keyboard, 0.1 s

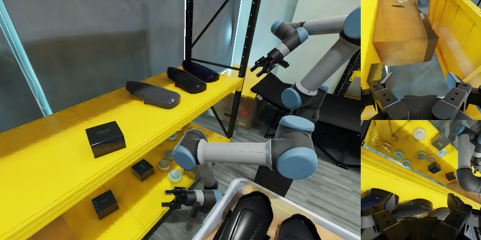R 428 364 1039, -71 70 -3, 4 0 -100, 85. L -79 823 540, -96 -22 -17, 21 -98 7, 85. Camera 1231, 0 55 83, 100 0 0

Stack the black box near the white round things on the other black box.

L> d17 f13 w20 q1 l2 x1
